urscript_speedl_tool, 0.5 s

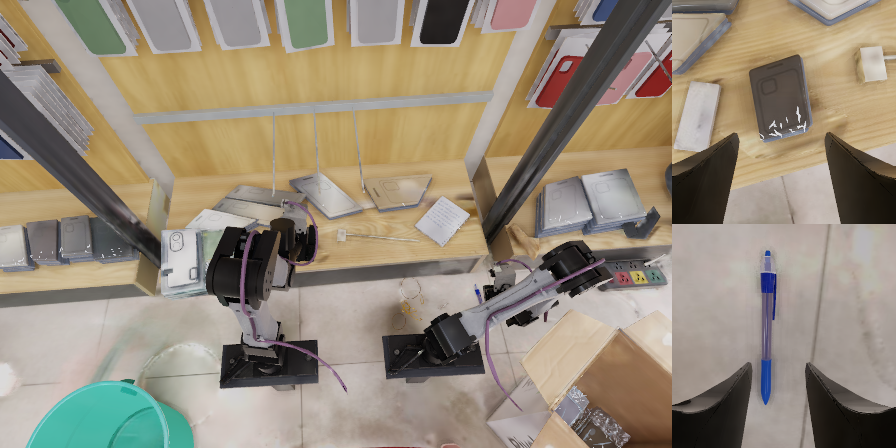R 448 1217 373, -5 81 58, 99 -3 14, 40. L -127 1014 497, 15 59 79, 98 0 -19, 65. Camera 1282, -2 88 48, 100 2 0

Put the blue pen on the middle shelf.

speedl(in_tool([0.000, 0.001, 0.000, 0.00, 0.00, 0.00]), a=5) # right
rq_move(137) # right
speedl(in_tool([0.000, 0.000, 0.000, 0.00, 0.00, 0.00]), a=5) # left
rq_move(62) # left
